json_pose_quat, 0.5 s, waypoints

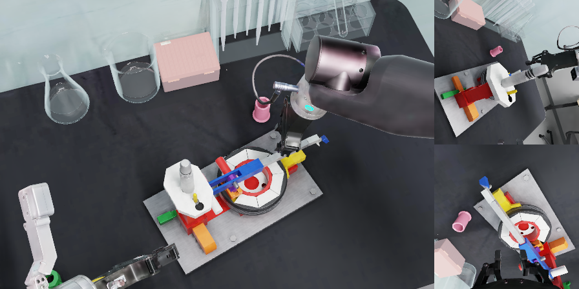R 519 -121 164, 12 17 -98, -95 31 -7, 28. L 360 104 196, 38 -76 -52, -20 -62 76, 19. Camera 93 86 1089, 42 -10 -90, -23 -97 0
{"right": {"position": [0.519, -0.121, 0.164], "rotation": [0.100, -0.587, 0.803, 0.032], "gripper": 0.028}, "left": {"position": [0.360, 0.104, 0.196], "rotation": [0.438, 0.871, -0.002, 0.222], "gripper": 0.019}}

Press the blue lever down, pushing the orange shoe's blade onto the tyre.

{"right": {"position": [0.514, -0.108, 0.174], "rotation": [0.131, -0.309, 0.939, 0.074]}, "left": {"position": [0.360, 0.103, 0.195], "rotation": [0.438, 0.872, 0.000, 0.221], "gripper": 0.018}}
